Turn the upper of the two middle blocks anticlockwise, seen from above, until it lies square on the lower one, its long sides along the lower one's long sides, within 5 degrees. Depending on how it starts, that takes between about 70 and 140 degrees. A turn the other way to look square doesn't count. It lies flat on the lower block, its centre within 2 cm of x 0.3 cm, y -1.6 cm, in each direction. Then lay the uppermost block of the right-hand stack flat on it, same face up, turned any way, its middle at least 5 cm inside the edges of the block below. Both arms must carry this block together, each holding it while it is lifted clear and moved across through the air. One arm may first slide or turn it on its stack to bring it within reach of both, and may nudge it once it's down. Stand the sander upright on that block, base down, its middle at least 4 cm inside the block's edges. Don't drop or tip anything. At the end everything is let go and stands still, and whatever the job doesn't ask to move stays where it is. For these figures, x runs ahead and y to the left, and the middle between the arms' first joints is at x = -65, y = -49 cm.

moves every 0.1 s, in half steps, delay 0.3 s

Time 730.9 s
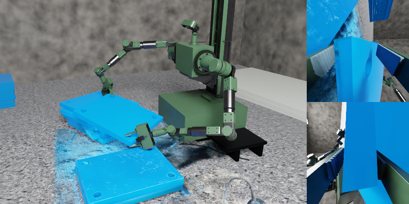C520 R415681761540542419461588527048e443592840 L458708631409537519466407517072e603671589

R501506504 L497492501
R501506504 L497492501
R499506504 L499492504
R499504502500498500490 L499490504
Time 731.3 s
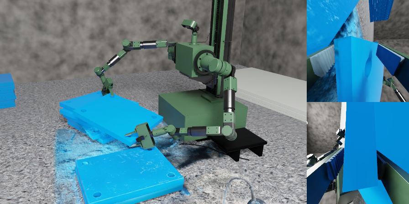C520 R415681761540543419461588527048e443592840 L458708631409537519466408517073e603671589

R501504503 L499490502501502503504
R501504503 L497490501
L497492501
R502502501 L499492504
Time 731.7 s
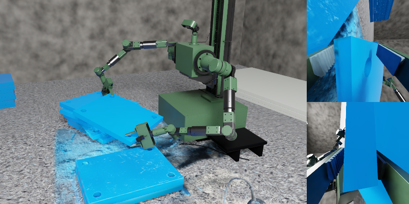C520 R415681761540543419461588527048e443592840 L458707631409537519466408517075e603670589

R502502501500500500490 L499492502
L497490501
R501502503 L497490503
R499502502498498499490 L497490503
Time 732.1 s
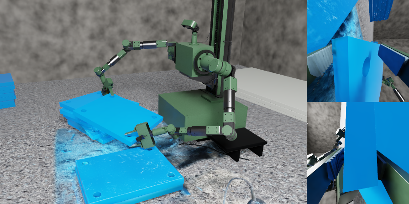C520 R415681761540543419461588527048e443592840 L458707631409537520466407516080e603670588

L499488502499500504509
R502502501 L499490502
R500498500 L497492501
L497490503
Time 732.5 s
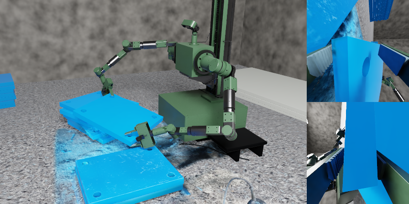C520 R415681761541542419462589526048e442593840 L458706631409537519466407516082e603670588

R500500500498500499514 L497490501
R501500498498500499510 L497492501
R500500500501502498506 L499492502
R501496498 L499494502
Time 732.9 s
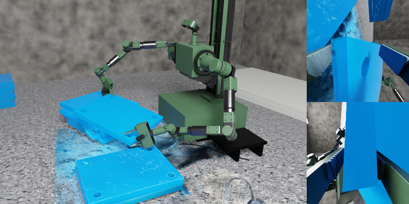C520 R415681762541542419460588526049e442593840 L458706631409537519466407516083e603670588

L497492501
L497496501
L499496502
L499494502
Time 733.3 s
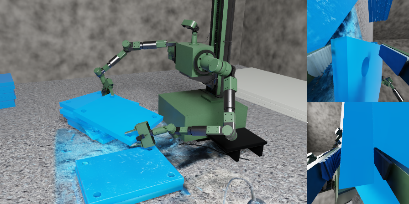C520 R415682762540542419460588526058e443593840 L458705631409536519466407517083e603670588

L498496499
R497498503 L499496502
R493496508 L499496502
R493496508501500503500
R495496509
R494494511502500501495
R494496511502500501495
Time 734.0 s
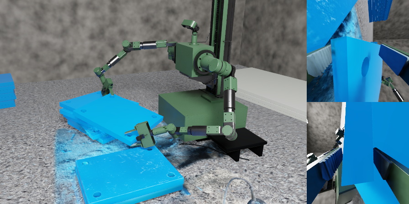C520 R414681763540542419460588526058e443593841 L458705631409536519467407517083e603670588

R495496509
R495496507
R495498507
R495498507
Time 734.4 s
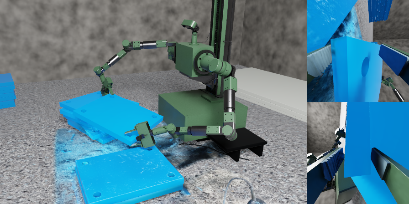C520 R413680765540543419459587527054e443592841 L458705631409536519467407517083e603670588

R495498507
R495496507501500503500
R495496507
R495496507499500502494
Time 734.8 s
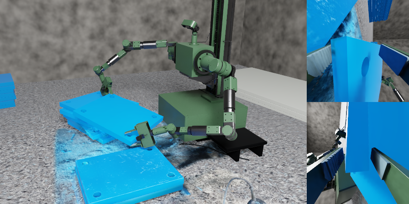C520 R412679766540544419459587527054e443592842 L458705631409536519467407517083e603670588

R496498505500500500495
R498498506
R497496508
R495496507501498503500
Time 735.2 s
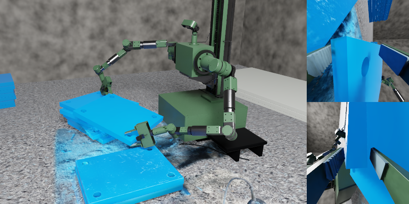C520 R411679768539544419458587527050e443591842 L458705631409536519467407517083e603670588

R497498503
hold
hold
hold
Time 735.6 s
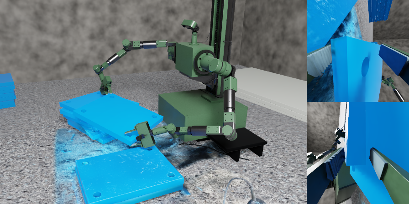C520 R410679769539545420458586528050e443591843 L458705631409536519467407517083e603670588

hold
R499502502
R499504502
R500504500
R497502501
R499504502
R499506502501502498500
R499506502
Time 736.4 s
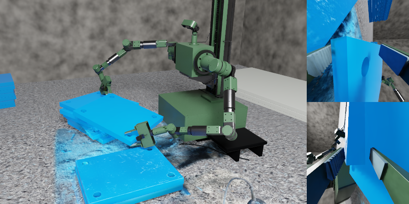C520 R409679770539545420457586528050e443591843 L458705631409536519467407517083e603670588

R499504502
R499504502
R499506502
R499506504
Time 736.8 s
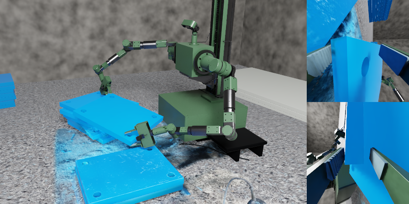C520 R410679770539545420458586528050e443592843 L458705631409536519467407517083e603670588

R499506504
R499508504
R499508504
R499508504
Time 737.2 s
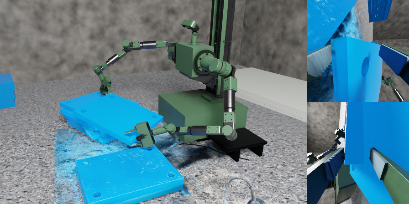C520 R410679770539544419459587527050e443593843 L458705631409536519467407517083e603670588

R499508504
R499510504
R499510504503500499500
R499510504
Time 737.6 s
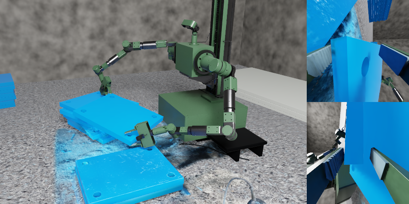C520 R409680770540544419459587527051e443594842 L458705631409536519467407517083e603670588

R498510506
R498510506501500503506
R498510506
R498512506
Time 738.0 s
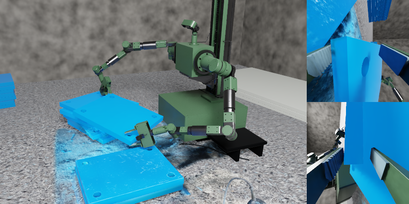C520 R409680770540543419460588527052e443595842 L458704631409536519467407517083e603670588

R499512504
R499510504
R498510506
R498512506
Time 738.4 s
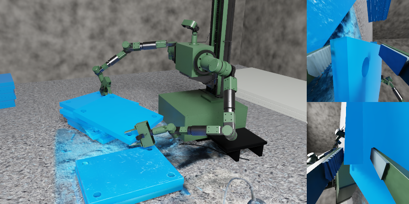C520 R409680770540543419460588527052e443595842 L458704631408535519468407518082e603670588

R499512504502500501500
R498512506
R498512506
R498512506
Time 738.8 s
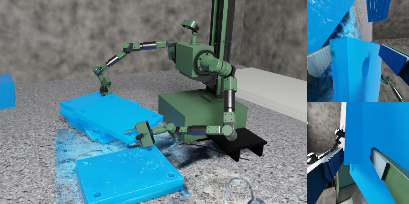C520 R409681770540543419461588527053e443596842 L458703631408535519468407518082e603670588

R498514506
R498514506
R498512506
R500512506
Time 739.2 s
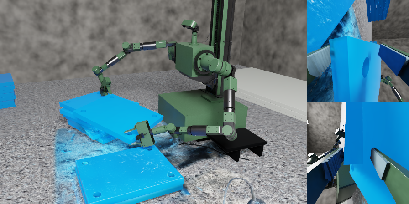C520 R409681770540542419461588526053e443597841 L458703631408535519468407518081e603670588

R500512506
R498512506
R498510506 L500500500500500500514
R498510506
R498512506 L500502500500500500496
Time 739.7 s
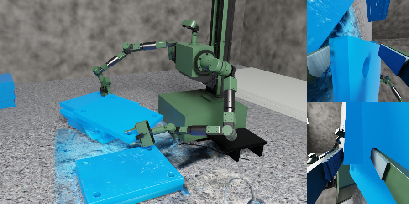C520 R409681770540542419461588526053e443597841 L458703631408535520468407518080e603670588

R498512506 L500500500500500500494
R498510506
R499510504
R499512504
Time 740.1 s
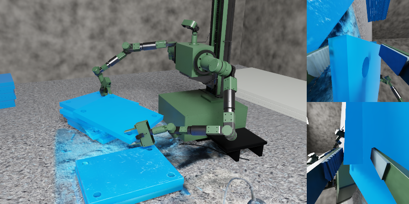C520 R409681770540542419461588526054e443597841 L458703631408535520468407518082e603670588

R498512506
R498510506
R498510506
R500512506 L500502500
R500512506 L500504500
R498510506 L500504500500500500505
R498510506 L500504500500502500505
R499512504
R498512506
R498510506
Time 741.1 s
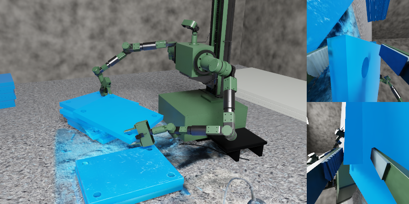C520 R409681770540542419461588526054e443597841 L457703632408534520469407517085e603670588

R501512504
R498510506
R496510505
R498512506
R500512506
R498510506
R498510506
R499512504
R498512506
R498512506
R499510504 L500504500
R498510506 L500506500
R498512506 L500506500
R500512506 L500506500
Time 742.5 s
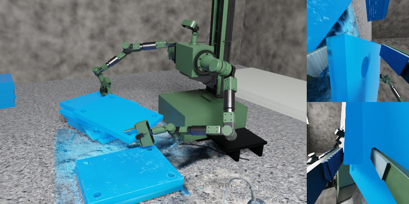C520 R409681770540542419461588526054e443597841 L457703632408534521469406518086e603670588

R498512506
R499510504
R499510504
R498510506
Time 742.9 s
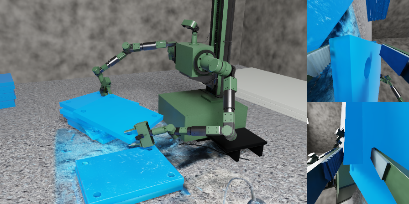C520 R409681770540542419461588526054e443597841 L457704632408534521469407518086e603671589

R498512506
R498512506
R498512506
R498512506
R498510506
R498510506
R498512506
R500512506
R500512506
R498510506 L497500501500498500500
R498510506 L496500501
R498512506 L494502500500496500500
R498512506 L492502497
R498512506 L492502499499496502500
R499512504 L491502497499494502500
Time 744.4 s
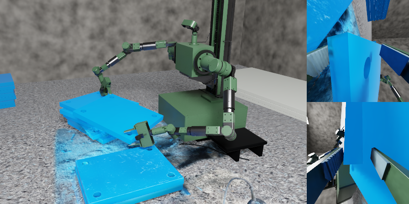C520 R409681770540542419461588526054e443597841 L456704632408534520469406517086e603672590

R498510506 L496502501
R498510506 L497502501
R500512506 L494502500499498502500
R500512506 L494502498
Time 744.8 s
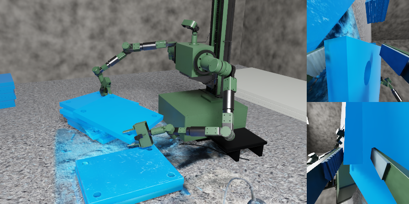C520 R409681770540542419461588526054e443597841 L455705632407533517470406517086e602674593

R498510506 L497502501498498499500
R498510506
R498512506
R498512506
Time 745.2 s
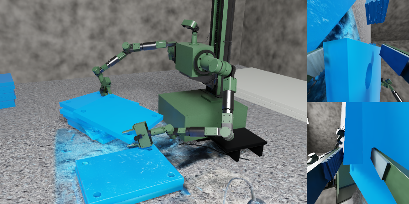C520 R409681770540542419461588526054e443597841 L454705631407533515470406517086e602675594

R498512506
R498512506
R499512504
R498510506
R498510506
R498512506
R498512506
R500512506
R501510504
R498510506
R498512506
R498512506
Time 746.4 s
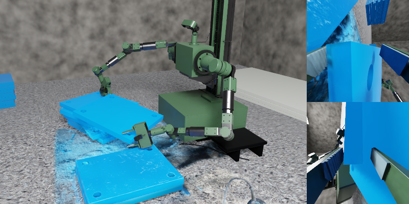C520 R409681770540542419461588526054e443597841 L454705630407533514469406517086e602675594

R498512506 L498498499
R498510506 L498496499
R498510506 L497496501
R498512506 L497494501
R498512506 L498494499501500503500
R499512504 L498496499
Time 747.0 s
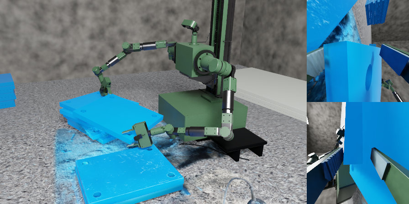C520 R409681770540542419461588526054e443597841 L454705631407533515469406517086e602675594

R498512506 L500496500
R500510506 L499496502
R501510504 L499496502
R499508504 L498496499
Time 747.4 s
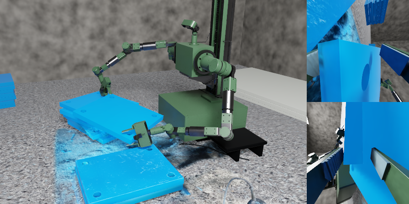C520 R409681770541542419461588526054e443597841 L453704631406532515470406517086e601675595

R499506504 L498496499
R497506503 L497494501
R497506503 L497494501
R499504504 L497494501
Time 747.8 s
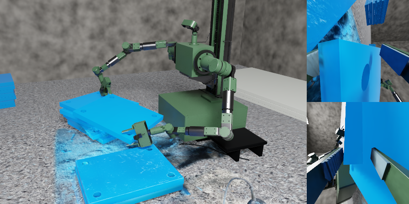C520 R409681770540542419461588527054e443597841 L453704631407533514470406517086e601675594

R499504502 L499494502501502503500
R499504502 L499492502
R499502502 L497492501
L497492501
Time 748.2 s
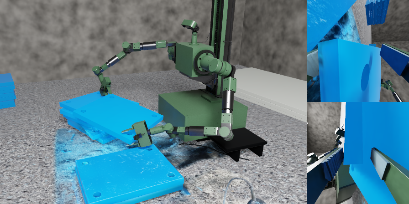C520 R409681770540543419461588527053e443596842 L453704631407533515470406516088e601675594

R499502502 L497492501
R499500502 L497492501
R499500502 L497492501
R499500502 L497492501
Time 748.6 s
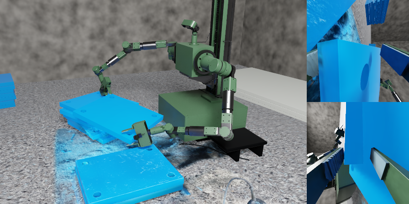C520 R409681770540544419460587528052e443595842 L454703631407533515469406516088e601674594

R500498500 L497494501
L497494501
L497494501
L499496502
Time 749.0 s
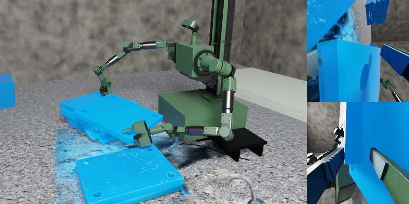C520 R409681770540544420460587528050e443594842 L453703631407533515469406516089e601674593

L499496502
L498496499499500502507
hold
hold
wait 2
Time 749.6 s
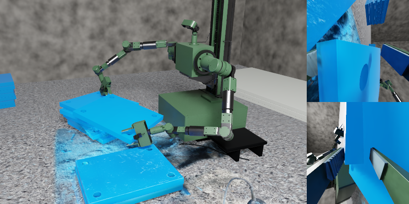C520 R409681770540545420460587528050e443594842 L453703631407533515470406516090e601674593

R503496499500500500514
R506492496500500500506
R505488493499500502505
R505488491499500502505
